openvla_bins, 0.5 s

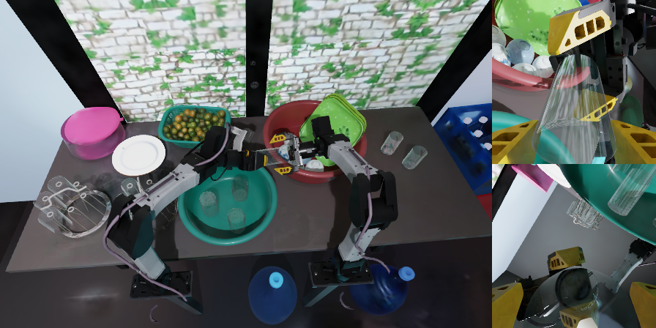R 103 -30 928, -97 16 20, 17 99 0, 87. L 48 -20 898, 89 -2 46, 46 15 -88, 55. Camera 995, -3 -57 -82

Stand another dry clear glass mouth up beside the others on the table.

128 129 128 127 128 128 37 128 127 128 128 128 127 40
